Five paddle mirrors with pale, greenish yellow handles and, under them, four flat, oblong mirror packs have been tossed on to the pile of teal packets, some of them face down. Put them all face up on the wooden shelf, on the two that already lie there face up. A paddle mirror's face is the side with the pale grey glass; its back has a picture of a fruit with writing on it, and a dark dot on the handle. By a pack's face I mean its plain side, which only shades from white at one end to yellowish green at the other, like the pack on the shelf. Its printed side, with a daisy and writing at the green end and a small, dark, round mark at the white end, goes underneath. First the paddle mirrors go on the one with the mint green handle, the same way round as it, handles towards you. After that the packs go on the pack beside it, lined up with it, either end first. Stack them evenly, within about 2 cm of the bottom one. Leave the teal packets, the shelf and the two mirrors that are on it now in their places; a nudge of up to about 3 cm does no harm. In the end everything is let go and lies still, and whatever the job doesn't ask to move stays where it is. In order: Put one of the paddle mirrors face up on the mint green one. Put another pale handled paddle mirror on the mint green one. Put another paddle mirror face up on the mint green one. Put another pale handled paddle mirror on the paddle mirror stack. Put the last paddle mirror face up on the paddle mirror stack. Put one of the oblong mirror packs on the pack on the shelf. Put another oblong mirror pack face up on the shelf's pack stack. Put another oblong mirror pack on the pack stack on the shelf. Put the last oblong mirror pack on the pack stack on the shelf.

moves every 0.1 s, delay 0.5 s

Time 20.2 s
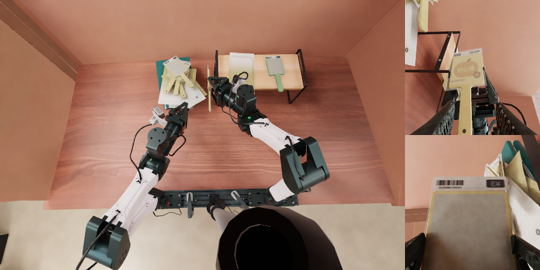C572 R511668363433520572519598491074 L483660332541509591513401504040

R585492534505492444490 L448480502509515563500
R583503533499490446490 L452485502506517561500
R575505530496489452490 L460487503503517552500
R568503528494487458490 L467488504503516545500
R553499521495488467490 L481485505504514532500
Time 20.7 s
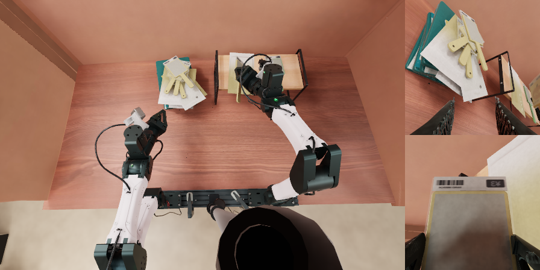C572 R544666375460545580571570495074 L456669330522533592571430509040

R543498517496489474490 L490485505504511521500
R526499509497492483490 L497485505504508512500
R515499505499494489490 L498485505504505507500
R507500501499496494490 L499486505503503504500
R504500499499498497490 L499486505503502502500
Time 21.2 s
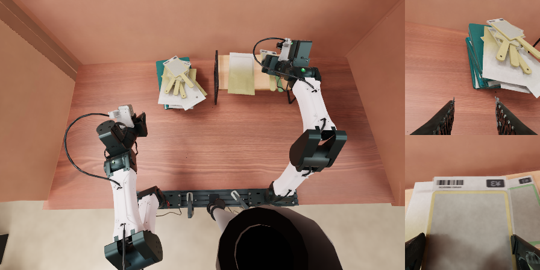C572 R575668388486568572598519500074 L436670328509546589599485498040

R504501499 L499486505503502501500
R504502499 L499486505503502501500
R503502499 L500488503503501501500
R503501499 L500493502
R502501499 L500497501
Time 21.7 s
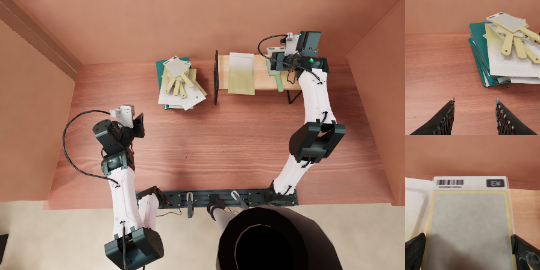C572 R583668392493571570600501508074 L434670328509546588600498491040

L500498500
hold
hold
hold
R501503501
